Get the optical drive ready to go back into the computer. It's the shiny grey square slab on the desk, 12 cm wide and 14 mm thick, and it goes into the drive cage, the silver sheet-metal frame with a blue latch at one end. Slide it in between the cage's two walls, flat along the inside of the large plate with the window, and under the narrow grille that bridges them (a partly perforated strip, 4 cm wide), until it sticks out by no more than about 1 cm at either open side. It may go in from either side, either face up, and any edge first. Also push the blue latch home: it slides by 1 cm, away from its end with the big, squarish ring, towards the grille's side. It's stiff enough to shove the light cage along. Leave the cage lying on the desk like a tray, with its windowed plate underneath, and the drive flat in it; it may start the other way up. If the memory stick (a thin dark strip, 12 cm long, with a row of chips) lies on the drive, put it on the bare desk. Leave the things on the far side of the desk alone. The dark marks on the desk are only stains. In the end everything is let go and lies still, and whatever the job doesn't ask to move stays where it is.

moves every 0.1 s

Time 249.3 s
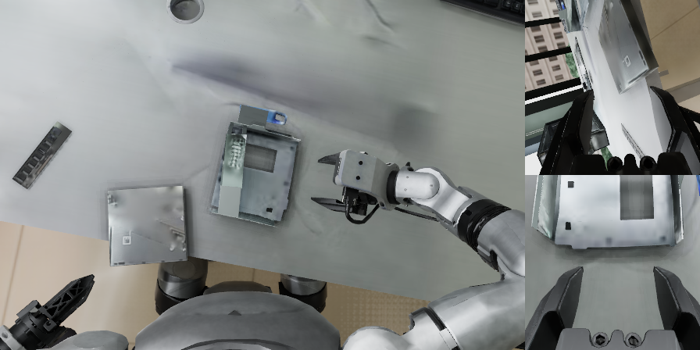C582 R526660265426566512519503598059e575599239 L444662224567540563470592473047e420604212

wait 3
L503514503503500498500
L505528507505500495500
L504537509507500494500
L506526515506499497500
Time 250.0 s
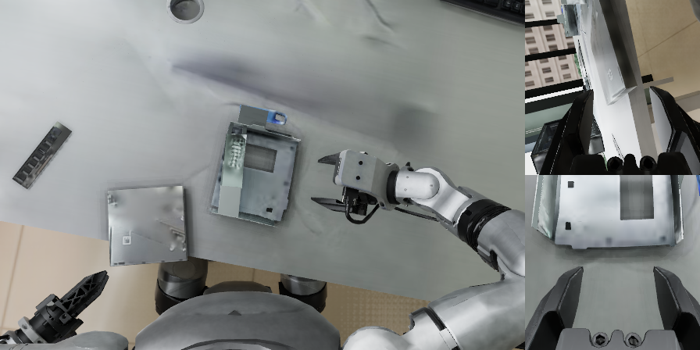C582 R526660265426566512519503598059e575599239 L447672225570532564478595477047e419615214

L511515521506499499500
L515506525504499500500
L520504525504500499500
L514501517
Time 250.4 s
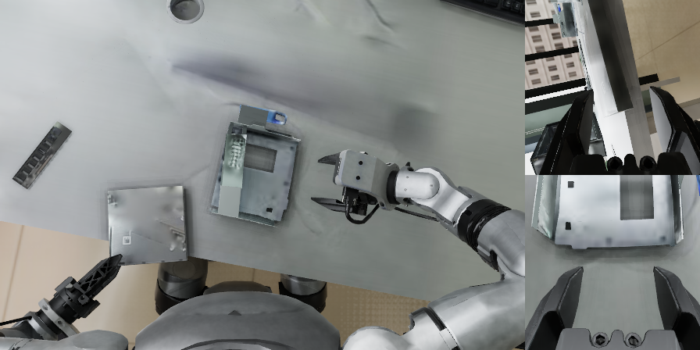C582 R526660265426566512519503598059e575599239 L451676231570530565478595480047e420620216

L507500509
L502499506
L502498505
L502498505501500499460
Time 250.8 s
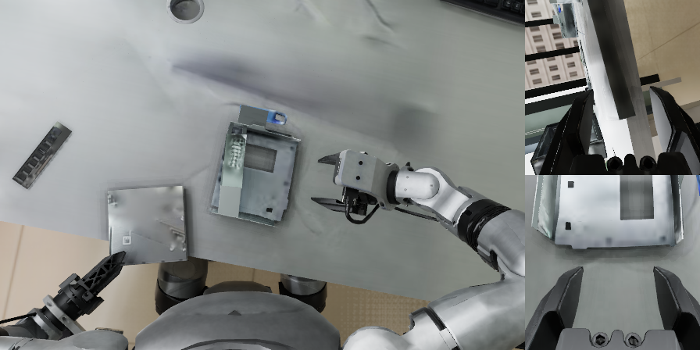C582 R526660265426566512519503598059e575599239 L452676232570529565478596480039e420621216

L502498505501500499460
L502499503501500499469
L500501501500500501479
L500502500499500501480
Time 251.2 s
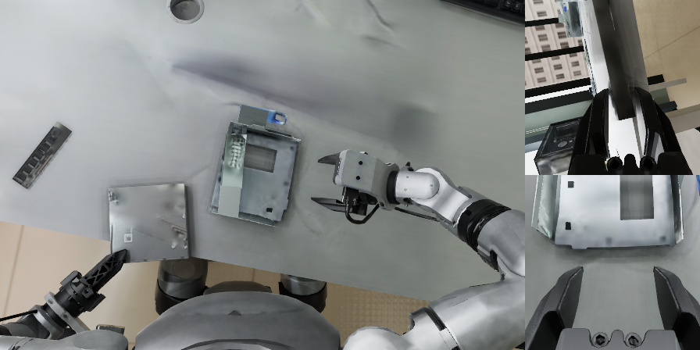C582 R526660265426566512519503598059e575599239 L453675233570527566480596482021e420620216

L499502499499500501480
hold
hold
L501486501
L503470503
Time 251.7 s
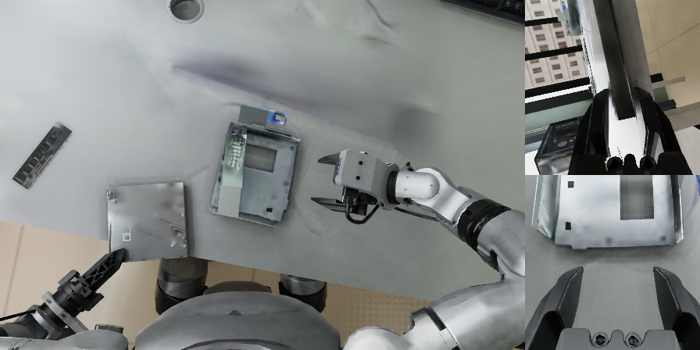C582 R526660265426566512519503598059e575599239 L452673234569529566478596481020e420617216

L506458504
L511455504500500497482
L510471501500501497485
L509484500501501496487
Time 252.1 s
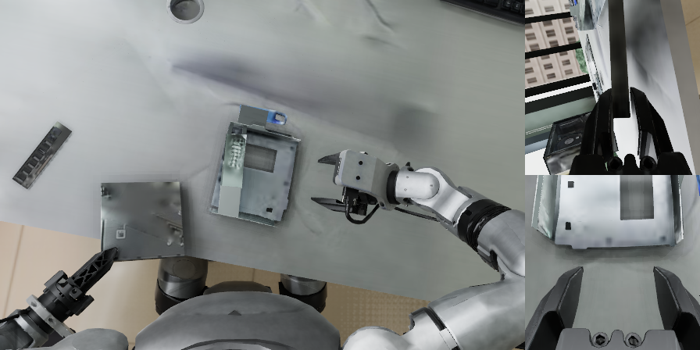C582 R526660265426566512519503598059e575599239 L453662234568533566476594478014e419605214

L508491501503502495487
L505493502503501496487
L504493502503501497490
L504493503504501497490
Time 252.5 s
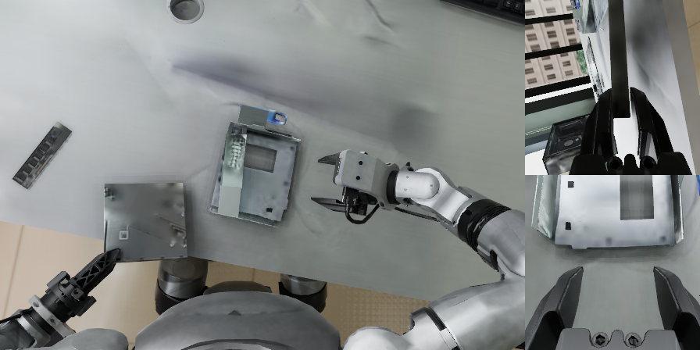C582 R526660265426566512519503598059e575599239 L454662234569532565477595478014e419605214

L504493502503501497490
L502496502
L501498501
hold
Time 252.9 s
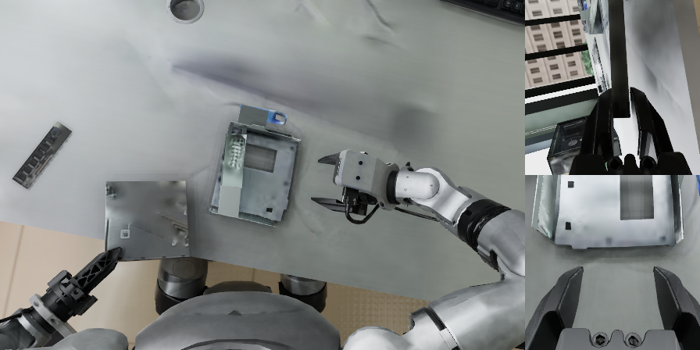C582 R526660265426566512519503598059e575599239 L454661235570529566479596480014e419605214

hold
hold
hold
R496511502499500493500 L503499515504502501490
R491522503498500487500 L506499530508504503490
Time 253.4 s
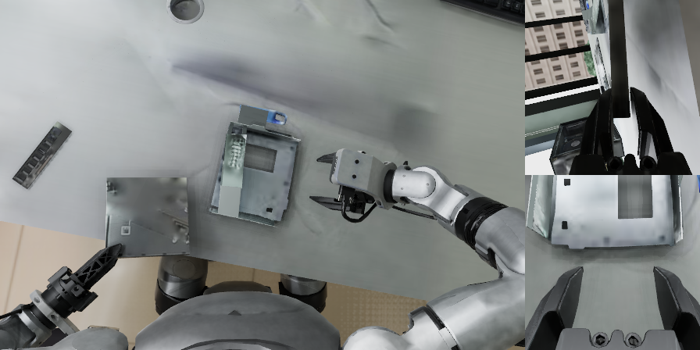C582 R525662266429569512519502598059e574599240 L455660238571527565478596484014e419605214

R493522502497500488500 L506500528508504503490
R495523502497501487500 L505500527507504503490
R495522504498501487500 L505500528507504503490
R494522503498501487500e490508513 L505499530507504503490
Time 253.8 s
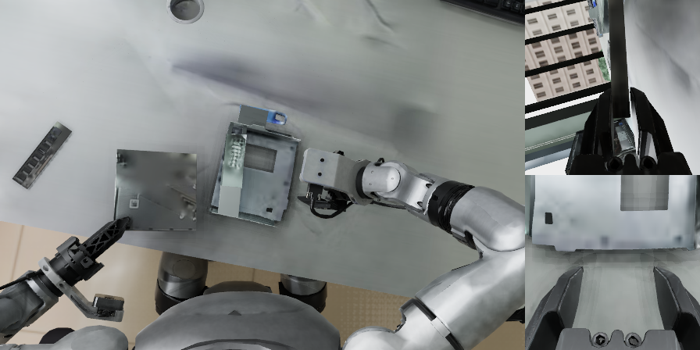C582 R521671266440580509518502598059e570601246 L457661247574523563474596495014e419608217

R498513503498502492500e495506506 L502500519504502502490
R497505504500501497500 L501499516504501501490
R495500504 L502499516504501501490
R495500503 L502498518505501501490
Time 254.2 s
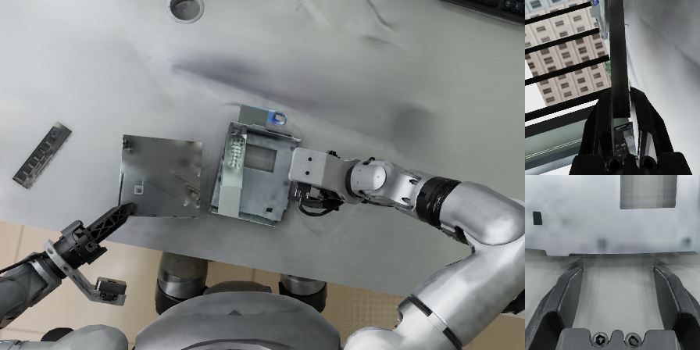C582 R520674267444582508518503598059e569602247 L458661252576521562473596500014e419609219

R496500503 L501499516504501501490
R496500503 L501498514504500501490
R497500502 L501498513503500501490
R497499502 L501498512503500501490
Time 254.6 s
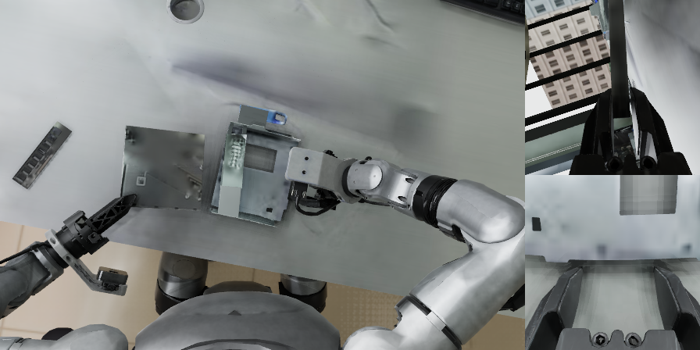C582 R519675267444582508518502598059e568603248 L459662256577521561472596503014e419611220

R497499502 L501498512503500501490
R497500502 L501497512503500500490
R497499503 L500497511503500500490
R498499502 L500497509
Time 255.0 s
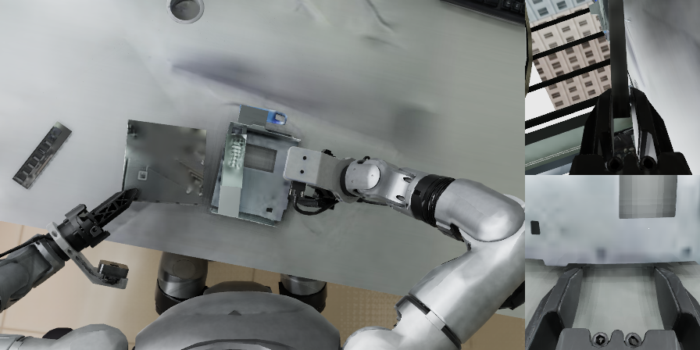C582 R518675267444582509519502598059e568603248 L459662258577520560471596505014e420612221

R499499502 L500497507
R499499502 L500496506
R499499502 L500497506
L500497506
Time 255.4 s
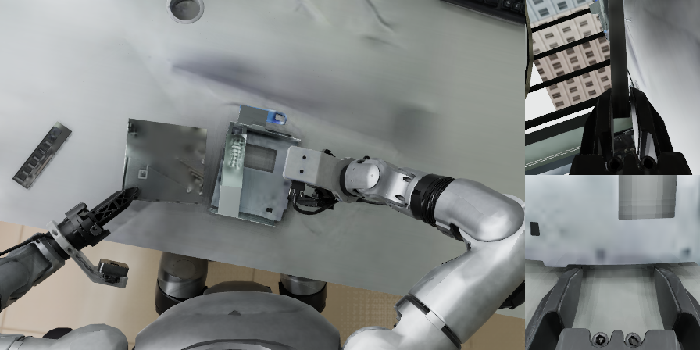C582 R518675267444582509519503598059e568603248 L459662258577520560471596505014e420612221

L500497504
L500498503
hold
hold
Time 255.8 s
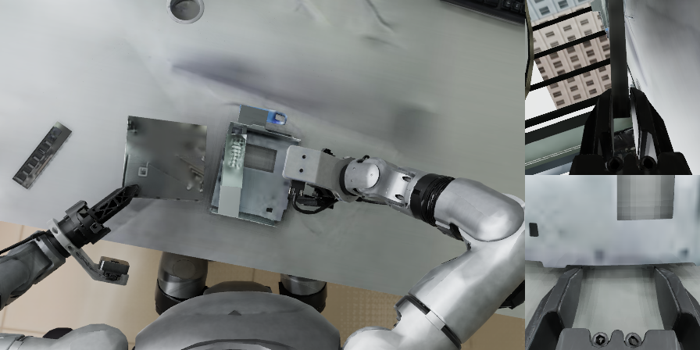C582 R518675268444582509519502598059e568603248 L459661259577519561472596506014e420612221

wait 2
L507502499501499500490
L515505497501498500490
L521507495
L522508494
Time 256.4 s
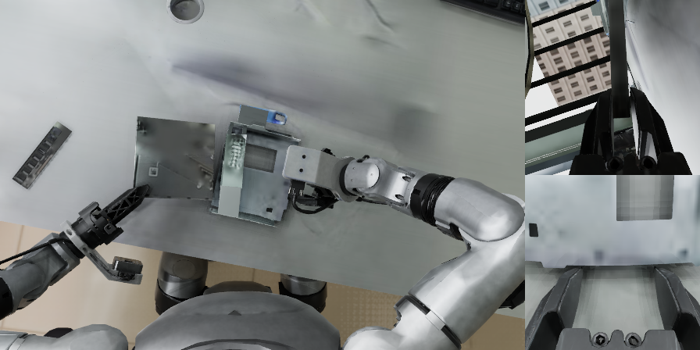C582 R518674268444582509519502598059e568603248 L464663259576518563472596506014e420614222

L524507495500504501490
L527506495499508501490
L529504497499512501490
L531502498500513500490
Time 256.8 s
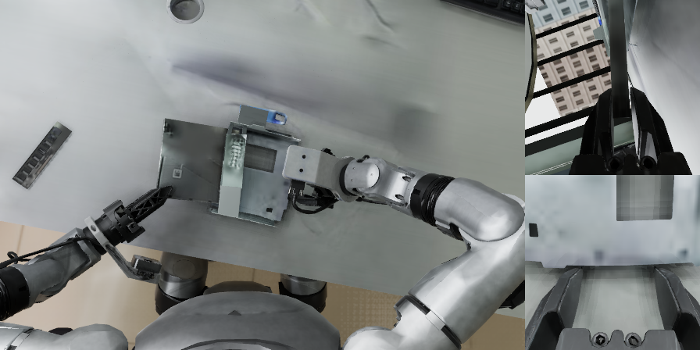C582 R518674268444582509519502598059e568603248 L473664259580519556471596508014e421618225

L530501496500511500490
L528500495500507501490
L528498494501505500490
L530498493501505500490
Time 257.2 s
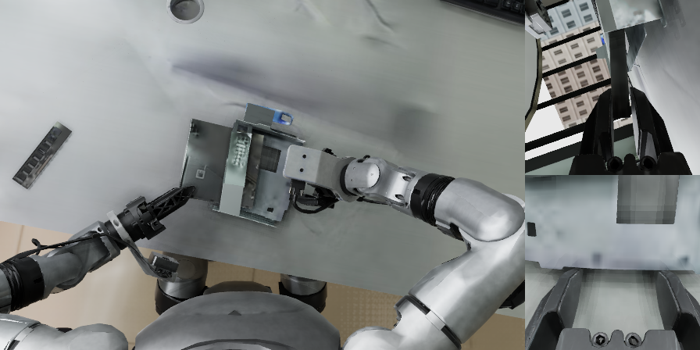C582 R518675268445583509519502598059e568603248 L481664259583520551471595510014e422621227

L520499494501504500490
L511500495500503500490
L505500496
L504500496
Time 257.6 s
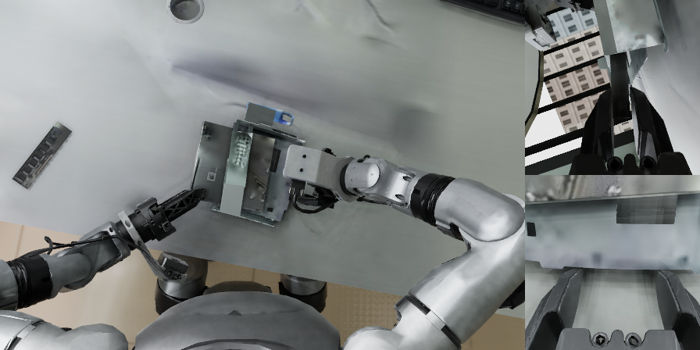C582 R518675268445583509519502598059e568603248 L484664258584520550471595510014e423623229

L508502497496502507540
L512505498492502513540
L513505499489502517540
R502501499 L511507499488501518540
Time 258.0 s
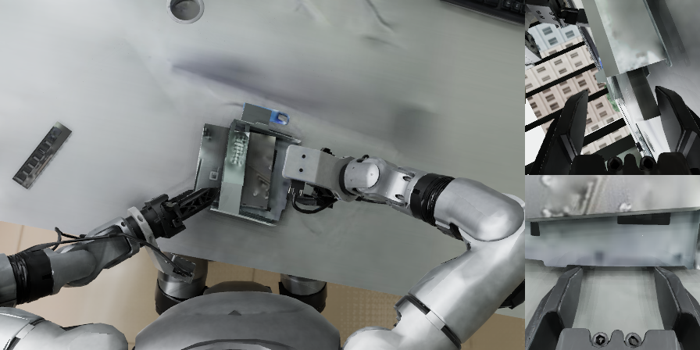C582 R517674268443582509519502598059e568603249 L488665259581537546457590504064e424621231

R502501499 L511507499487500519528
R502501499 L511508498486500519512
R502501500 L508505498491500512500
L503503498495500505500
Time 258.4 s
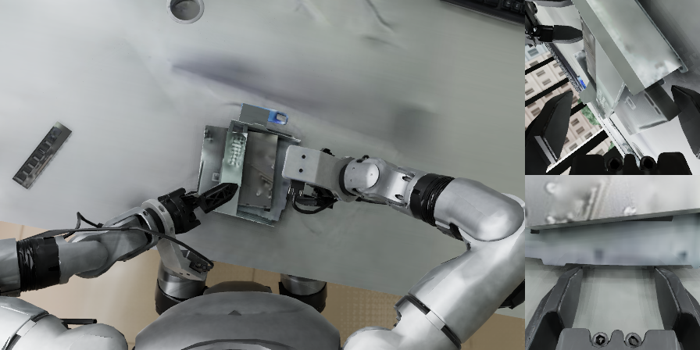C582 R518674268444582509519502598059e568603249 L491665259572557540440580493083e425620234

L485502502
L472500505
L469500506
L484500502
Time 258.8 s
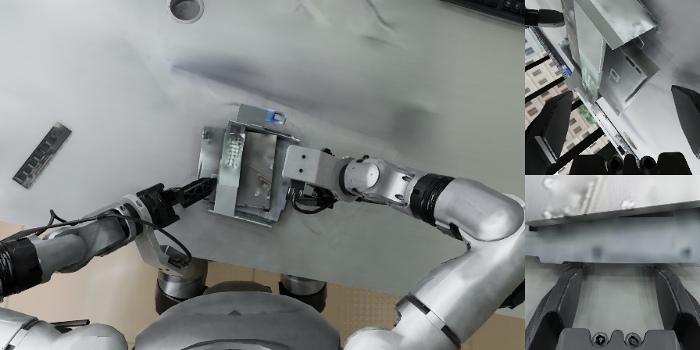C582 R518674268444582509519502598059e568603249 L483665261571558540440579492083e423615231

L495500500
L498501502493496500500
L495501506486492501500
L494502507481489502500
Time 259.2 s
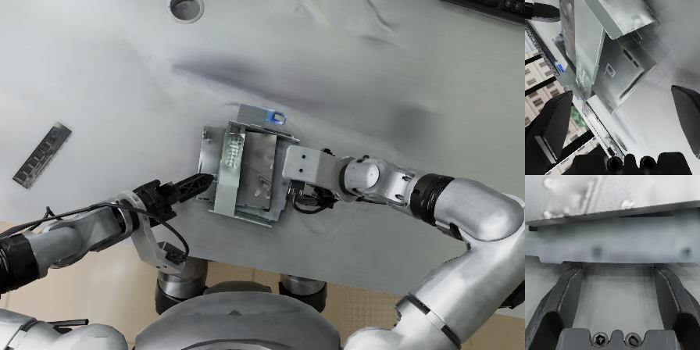C582 R518674268444582509519502598059e568603248 L482665263569562538440578482083e423614232

L495502506480489501500
L495503505480489501500
L496502506480489501500
L496502506479489501500
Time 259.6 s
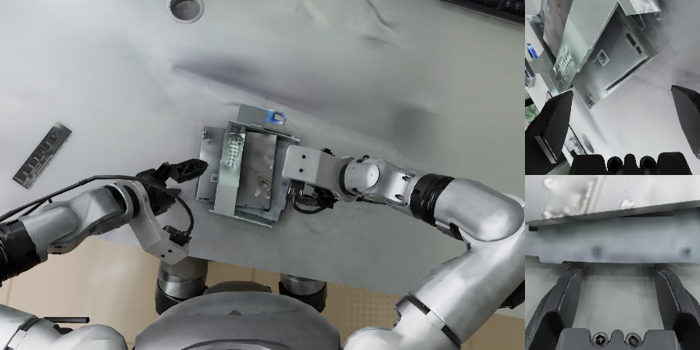C582 R518674268444582509519502598059e568603248 L481664266563571531443569456083e424613234

L496501506479489500500
L495501506480489500500
L496500507480489501500
L496500508480489501500
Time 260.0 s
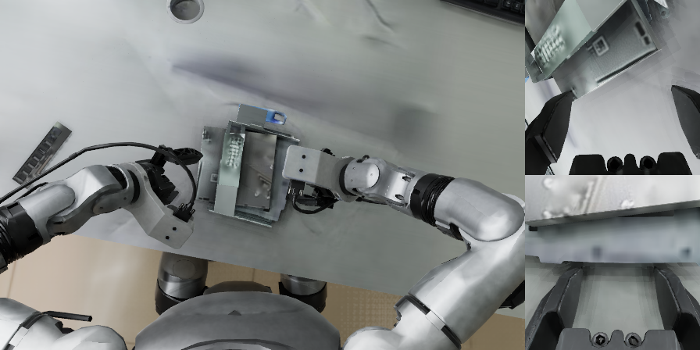C582 R518674268444582509519502598059e568603248 L480664269558579520448555434083e425613237

L496499508480489501500e505506508
L495499508480488500500e505506508
L496498509481488500500
L496498510481488500500
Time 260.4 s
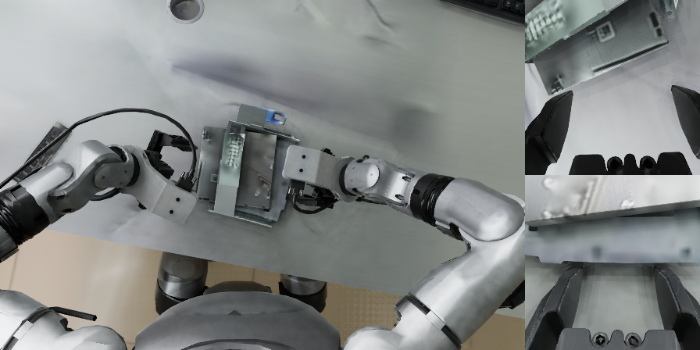C582 R518674268444582509519502598059e568603248 L479665272555583507457535417083e427615240

L496498510481488501500
L496497510481488501500
L496497510481488500500
L496497510481488500500
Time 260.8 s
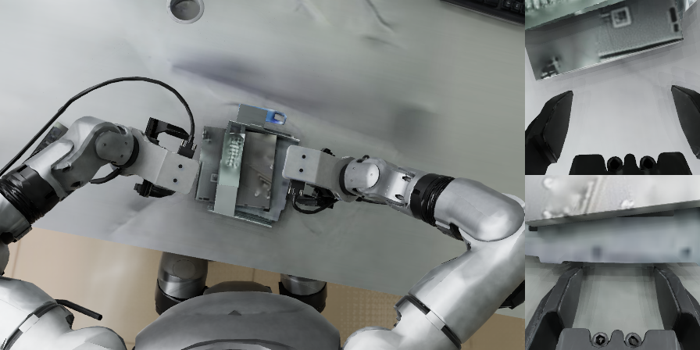C582 R518674268444582509519502598059e568603248 L478665276553585494469513406083e430616245

L496496510481488500500
L497495508489492500500
L498495507496495499500
L500494505
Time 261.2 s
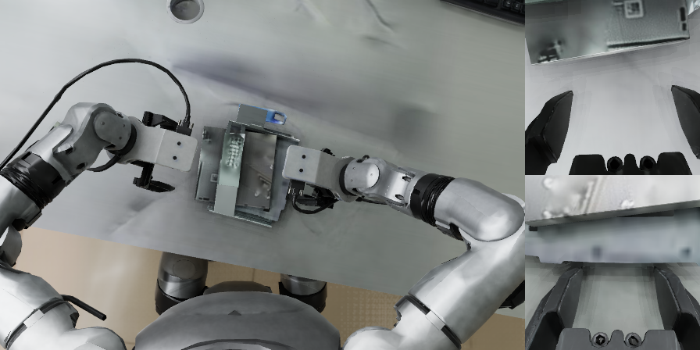C582 R518674268444582509519502598059e568603248 L476666278553584487476499403083e433617247

L501494505
L501495504
L501495504
L501496504
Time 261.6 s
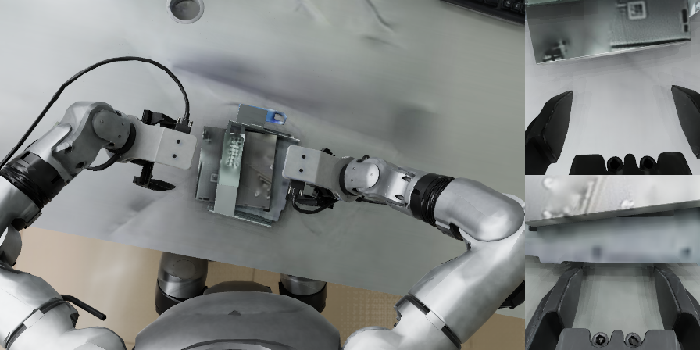C582 R518674268444582509519502598059e568603248 L477665278554583487477500403083e433616247

L500497503
L500498502
hold
hold
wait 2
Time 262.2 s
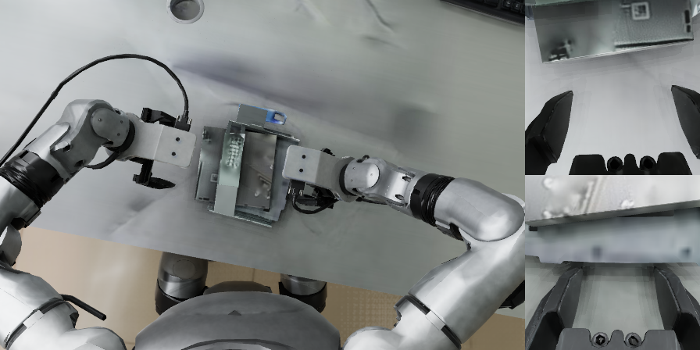C582 R518674268444582509519502598059e568603248 L477664279554583488477500403083e433617247

L512510499500501500481
L523520499499503500481
L521523499499502501490
L517516496
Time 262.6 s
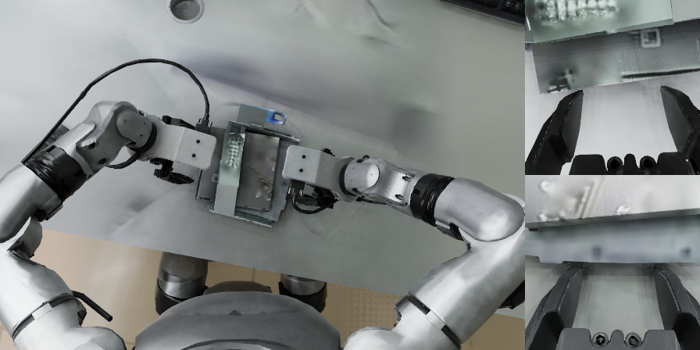C582 R518674268444582509519502598059e568603248 L484668279555582485474500403065e437619250

L519509494
L524505490
L527503490
L517502493
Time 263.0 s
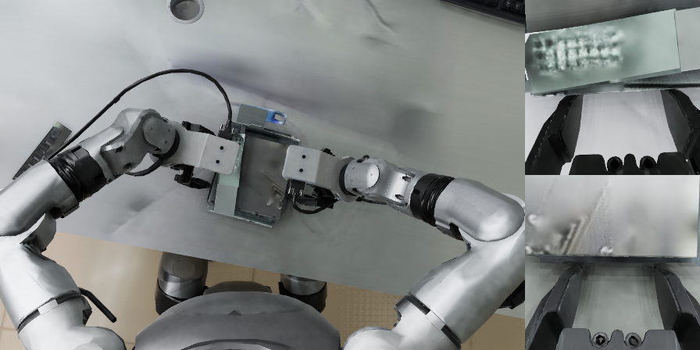C582 R518674268444582509519502598059e568602248 L492670277554583486475500403065e440621252

L508502496
R511488507500501502460 L496483503500501498491
R521476513501501505460 L490465507500501496491
R520473525502502508460 L501462506500501494495
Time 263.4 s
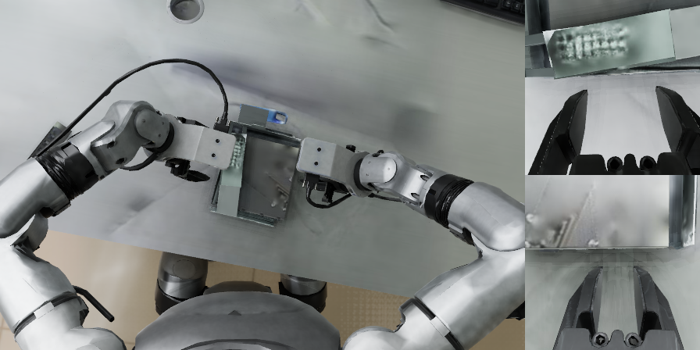C582 R523670270442581510520503598017e570601246 L490663279556582487476501403057e439618252

R511477531502501510475 L516471503499501493500
R505481533503501510491 L520481501499501494500
R497488535503501506500 L515495500499501496500
R488492538502501504500 L511508499e506512501
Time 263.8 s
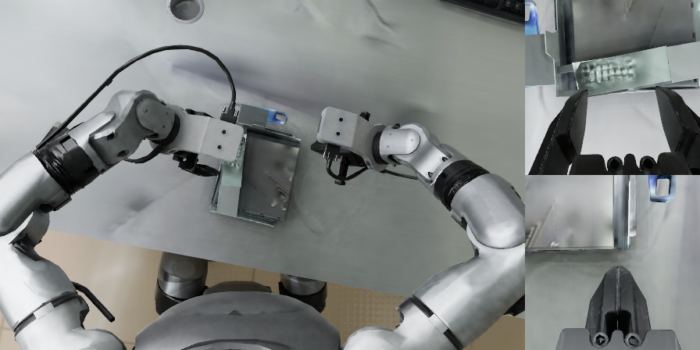C582 R524664281435575511520503598000e569602247 L495657280561578485475501403057e440616253

R486495535501501503500 L509513498e506514501
R495496523501503501500 L504517500
R500497512 L501519501
R490498507 L499518499
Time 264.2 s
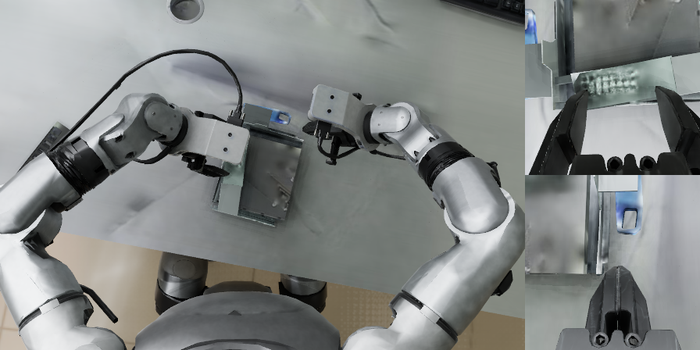C582 R521664287434575512521503598000e565605251 L498659280564575486473504404057e442620253

R481497509 L497516497499499504500
R480497509e494503504 L495516495498498505500
R483497507e496504503 L495516495498498505500
R485496507 L495516495498499505500
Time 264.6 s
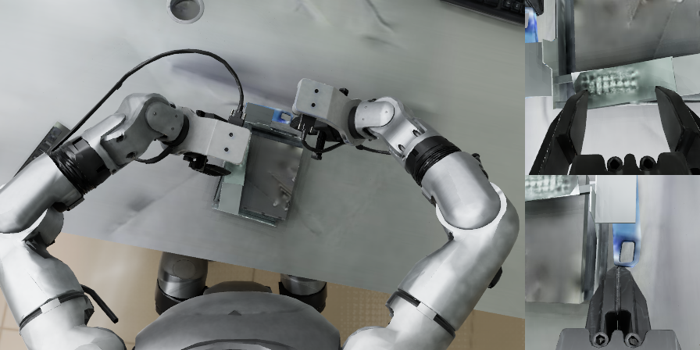C582 R516664289435575512522503597000e563606253 L498660280564575486473505404057e442620253

R489497504 L495516495497499504500
R487496504 L495515495498499504500
R485495505502499502500 L495515495498499504500
R484494506502499502500 L494516495498499505500
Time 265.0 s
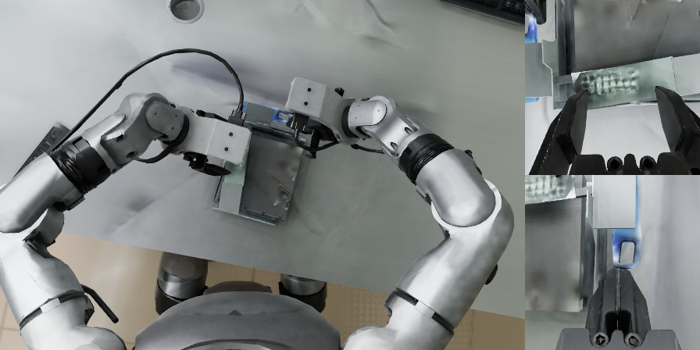C582 R515665290436576512523503597000e562606253 L498660280564575486473505404057e442620253

R487493505502499503500 L494516495497499505500
R487493505502499503500 L494516495497499505500
R485492505502499503500 L494515495498498505500
R484493505502499503500 L495515495498498505500
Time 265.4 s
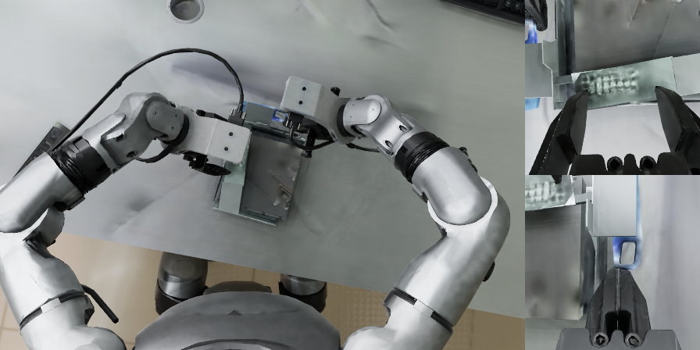C582 R513666290437577513523503597000e561606254 L498660280564575486473505404057e442620254

R483492505502498504500 L494515495498498505500
R485492505502498504500 L494515495497499504500
R486491504502498504500 L495515494497499504500
R488491504502498504500 L495515494497499504500
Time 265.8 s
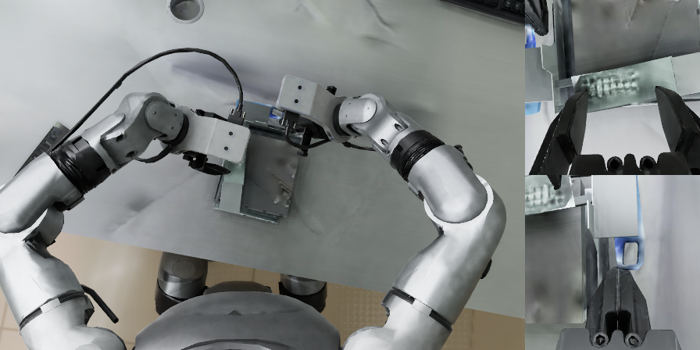C582 R512666291437576513524503597000e560606255 L498660281564575486474505404056e442620253

R488491503502498504500 L495515493497499504500
R488491503502498503500 L495516493497499504500
R488491503502498503500 L495516494497499504500
R491492503502499503500 L495516494497499504500
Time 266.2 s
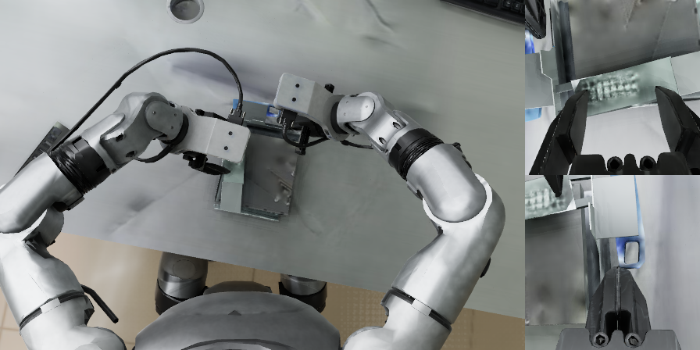C582 R511665291436576513523503597000e560606255 L498660281564575486474505404056e442620253

R494495502501499503500 L495515493497499504500
R496496502 L496515493497499504500
R496497501 L495516493497499505500
L496516493497500504500
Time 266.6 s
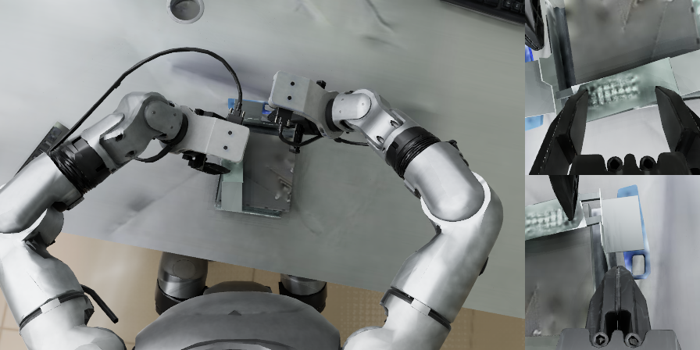C582 R507661291432572512519502598000e559606255 L498660281564575487474505404056e442620253

R509506500499503497500 L496515493497500504500
R509506500499502497500 L496515493497500504500
R508505500499502497500 L496515493497500504500
R507504500499502497500 L496515493498499504500
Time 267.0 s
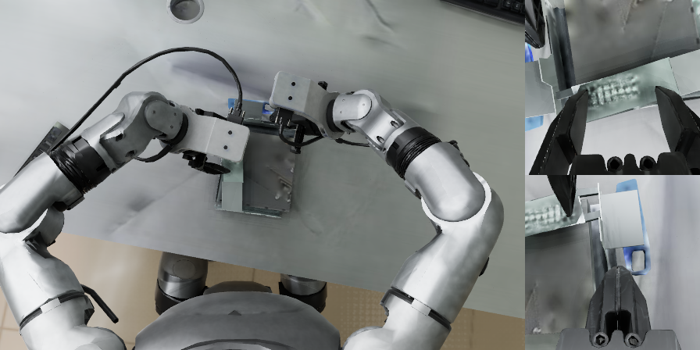C582 R508662291433573512521503598000e559606255 L498660281564575487474505404056e442620253

R505503500 L496515493498499504500
R503502500 L496515493497499505500
R500500500 L495516493497500505500
R498499499 L495516493497500504500
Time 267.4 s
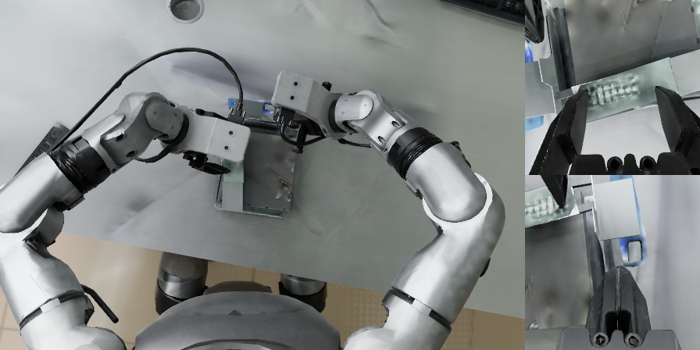C582 R509663292435575514523502597000e560606255 L498660281564575487474505404056e442620253

R498499499 L495515492497500504500
R498499499 L495515493497500504500
R498499499 L495515493497499504500
L495515493497499505500
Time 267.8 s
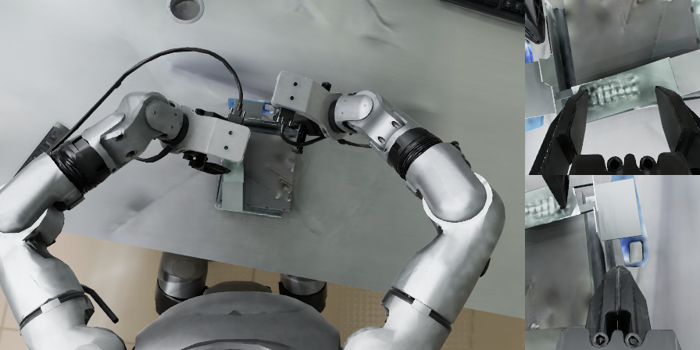C582 R509663292435574513523503597000e560606255 L498660281564575487474505404056e442620253

L495515493497500505500
L495515493497500504500
L495515493497500504500
R509487499 L491498493497500503528
